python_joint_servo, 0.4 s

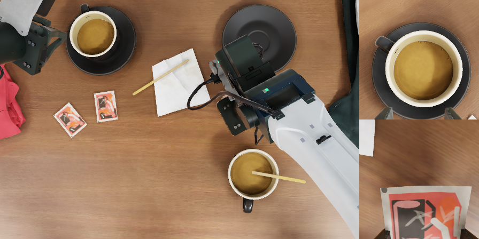R joints 28 118 83 -49 -2 0, 352 -46 52, 8 8 -99, 49 -87 -3, 43. L joints 13 112 96 -50 24 41, 466 288 182, 47 -32 -82, -54 -84 2, 33. Camera 265 32 718, 10 7 -99, 1 -100 -6
right.servo_j([0.496, 2.059, 1.450, -0.852, -0.027, -0.001])
right.gripper.move(0.043)
left.servo_j([0.222, 1.948, 1.677, -0.873, 0.419, 0.709])
left.gripper.move(0.033)

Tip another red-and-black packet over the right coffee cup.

right.servo_j([0.502, 2.159, 1.493, -0.879, -0.004, 0.026])
right.gripper.move(0.028)
left.gripper.move(0.034)
